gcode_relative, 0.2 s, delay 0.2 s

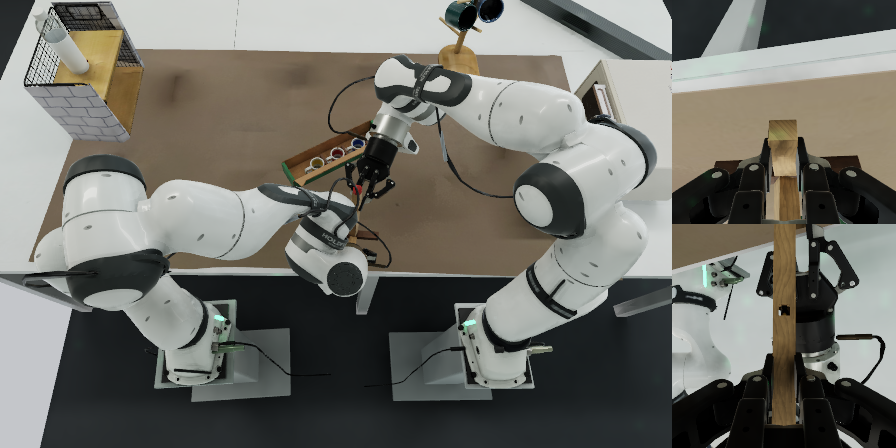R 240 -26 189, -83 39 -40, -42 -91 -1, 18. L 188 -19 19, 50 -7 -86, 15 99 0, 21. Camera -203 21 1079, 40 0 -92, 1 -100 0

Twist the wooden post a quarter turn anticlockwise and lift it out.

T1 G91 G1 X0.1 Y-0.2 Z0.0 A0.1 B0.0 C3.0 S0.4
T2 G91 G1 X0.8 Y2.3 Z-0.1 A0.0 B-0.2 C-2.7 S0.2
